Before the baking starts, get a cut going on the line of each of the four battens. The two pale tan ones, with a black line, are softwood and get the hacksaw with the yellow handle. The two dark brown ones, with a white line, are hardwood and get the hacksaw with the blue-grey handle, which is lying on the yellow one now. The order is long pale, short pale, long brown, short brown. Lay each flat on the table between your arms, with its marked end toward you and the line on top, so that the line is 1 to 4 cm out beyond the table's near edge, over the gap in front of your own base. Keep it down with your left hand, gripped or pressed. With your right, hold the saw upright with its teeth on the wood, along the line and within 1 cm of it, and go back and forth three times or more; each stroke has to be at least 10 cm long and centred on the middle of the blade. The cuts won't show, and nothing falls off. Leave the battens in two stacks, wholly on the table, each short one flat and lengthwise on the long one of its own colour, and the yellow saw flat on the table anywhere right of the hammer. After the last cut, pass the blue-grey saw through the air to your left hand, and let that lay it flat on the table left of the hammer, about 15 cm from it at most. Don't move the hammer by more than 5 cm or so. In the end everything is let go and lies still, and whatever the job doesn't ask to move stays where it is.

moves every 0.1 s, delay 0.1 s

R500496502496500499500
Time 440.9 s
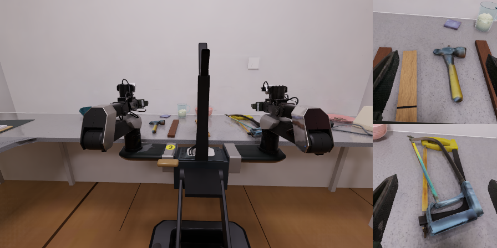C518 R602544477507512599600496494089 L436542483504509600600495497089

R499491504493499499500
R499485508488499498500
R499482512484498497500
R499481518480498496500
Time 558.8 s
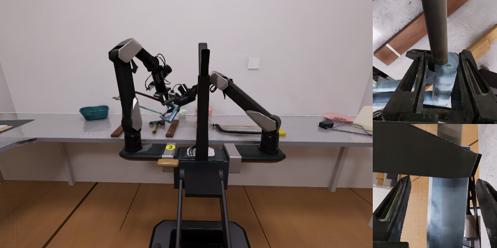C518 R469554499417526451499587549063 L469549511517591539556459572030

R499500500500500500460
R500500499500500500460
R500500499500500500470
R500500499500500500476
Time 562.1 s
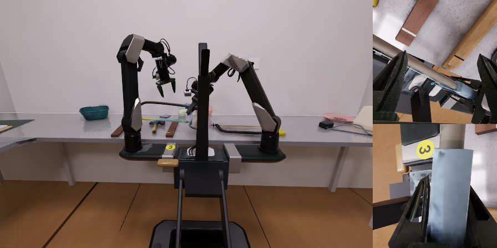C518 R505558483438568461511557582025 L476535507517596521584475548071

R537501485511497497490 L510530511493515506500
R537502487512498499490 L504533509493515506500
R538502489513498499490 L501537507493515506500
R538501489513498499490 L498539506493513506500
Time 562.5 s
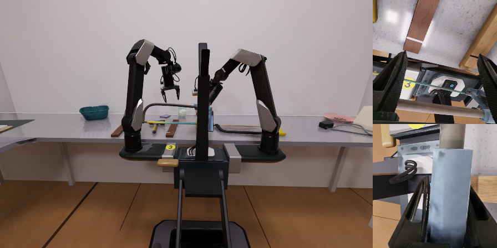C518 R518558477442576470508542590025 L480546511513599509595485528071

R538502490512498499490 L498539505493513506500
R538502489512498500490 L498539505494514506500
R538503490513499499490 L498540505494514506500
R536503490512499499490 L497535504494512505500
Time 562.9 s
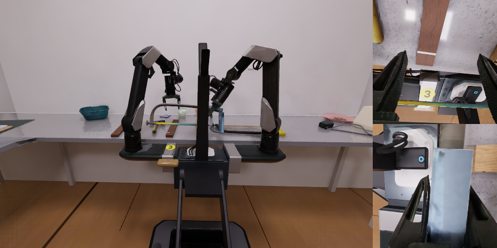C518 R534559473443581484504522597025 L479562514506600499600494506071

R531502492510499500490 L497528503495509504500
R525502494508499500490 L498520503496506503500
R520502496507500499490 L498513502498504503500
R516503497505500499490 L498509502498503502500
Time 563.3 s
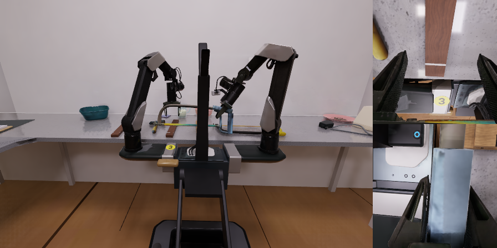C518 R543559470443582493501510600025 L479570515501600494600499496071

R513503498504500499490 L499506501
R511504498503501499490 L499505501
R510504499502501498490 L499504501499501501500
R508503499502500498490 L499504501
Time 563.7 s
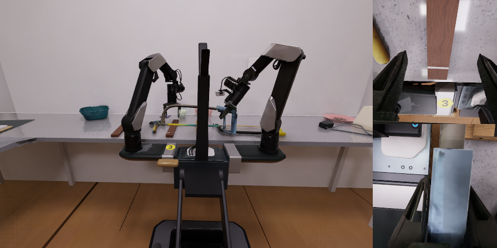C518 R547559469443582496500505600025 L479572515500600493600499495071

R508504499 L499503500
R509505498501500498490
R509505498501501498490
R506504499
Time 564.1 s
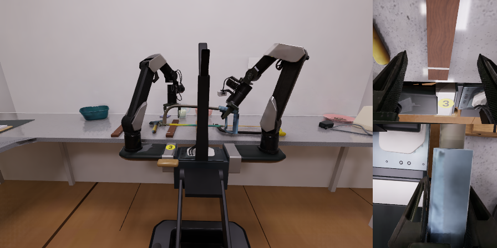C518 R550560468443582499500501600025 L479572515500600492600500494071

R503503500
R502504501
R502504501
R502504501
R501504501
R501504500
R501503500
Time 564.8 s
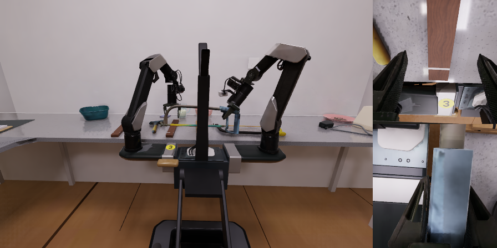C518 R550560469443582500500501600025 L479573515500600492600500494071

hold
hold
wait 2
L500506500500500500494
L500512499500501500494
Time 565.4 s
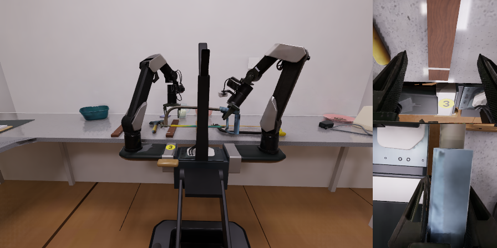C518 R550560469444583499501501600025 L479573515500600492600500494070

L499524496
L498529494
L497523494
L498519495
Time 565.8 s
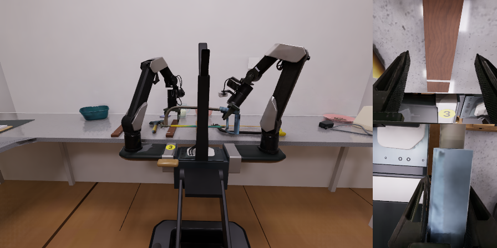C518 R550560469444583499501501600025 L479581515500600493600500493065

L499517498
L499517497
L499514497
L499511498
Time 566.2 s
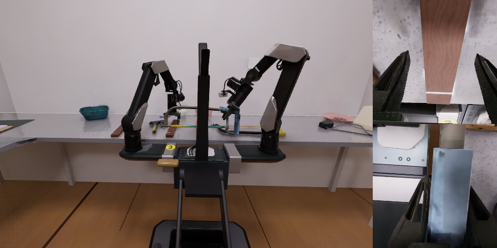C518 R550560469444583499501501600025 L478587514500600492600500493065

L499507499
L499506499
L499507499
L499508499
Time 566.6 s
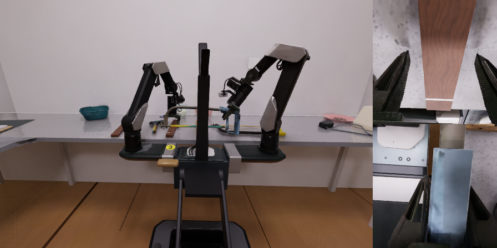C518 R550560469444583499501501600025 L478590514500600493600500493065

L499509498
L500506499
L500503499500500500460
L500500499500500500460
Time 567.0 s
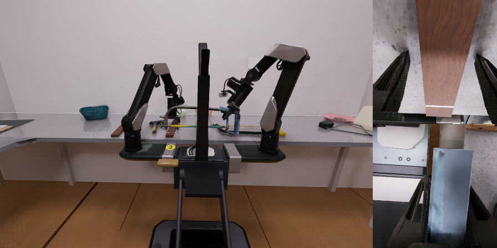C518 R550560469444583499501501600025 L478592514500600492600500493058

L500500499500500500460
L500500499500500500460
L500499499500500500460
L500499499500500500460
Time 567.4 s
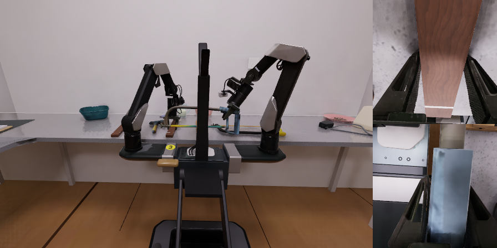C518 R550560469444583499501501600025 L478593514500600492600500493041

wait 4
L501497499
L501494498
L507490492
L513487488
L522489482501500499490
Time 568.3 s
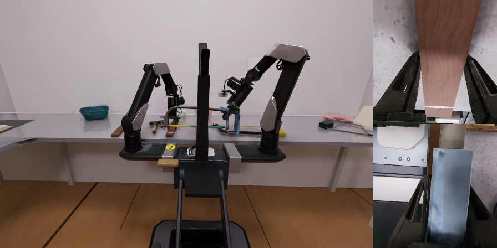C518 R550560469444583499501501600025 L479591511498600491600501494042

L526492479
L529495475501500499490
L529497474
R500502500 L528498475501500499490
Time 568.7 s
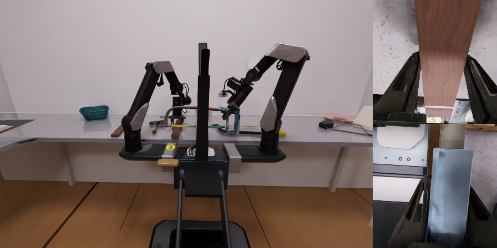C518 R550560469444583499501501600025 L488589503498600491600501496041

R500503499 L525500478
R500504499 L519501484
R500506500500500499490 L515503488
R500508500501500498490 L513504490501499499490
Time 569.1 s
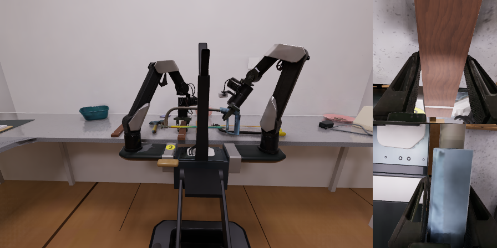C518 R551561468444583499501502600025 L496589495499600492600500497041

R500509499 L512504490
R500507498500500498490 L510503492
R500507498 L507503495
R500508499 L506504497
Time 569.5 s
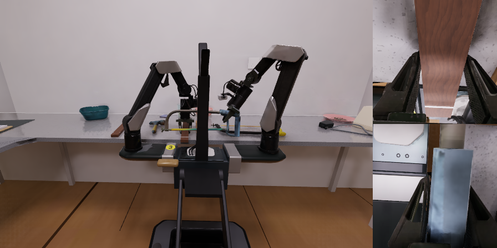C518 R551564468447585500501501600025 L500591491500600492600500498041

R500508498500500498490 L505504498
R501508499 L505504498
R500507499 L504504499
R500506499500500499490 L503504500
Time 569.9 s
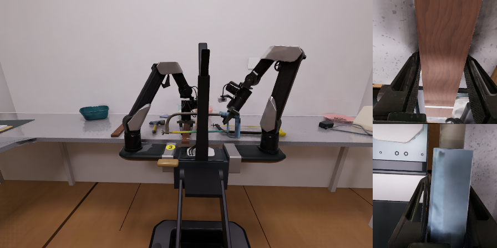C518 R551567468448585500502501600025 L501592490500600492600500498041

R500504499 L502502501
R500502499 L502501501
L502501501
L502501501
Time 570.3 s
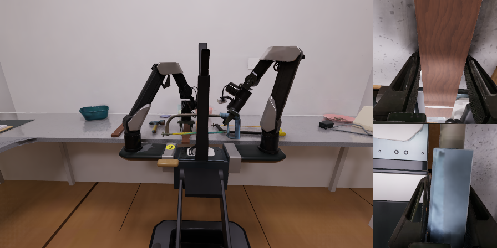C518 R551568468449586500502501600025 L501593490500600492600500498042

L502501501
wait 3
R499505500500500499490
R499509500500500497490
R500511499499500497490
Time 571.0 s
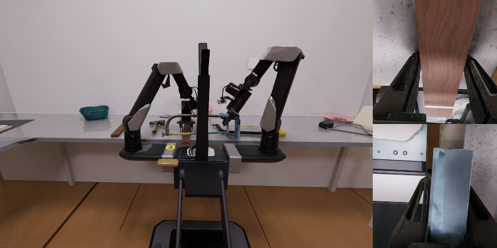C518 R551569468449586501502500600025 L501593490500600492600500498041

R501510498499500496490
R501509499499500496490
R501509499500499496490
R502507499499500497490
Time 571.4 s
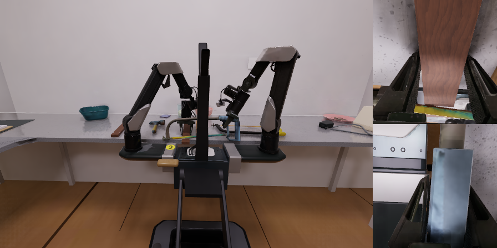C518 R551572468452588501502500600025 L501593490500600492600500498041

R504507498499500496490
R505508498499500495490
R505507497499500495490
R505505497499500496490
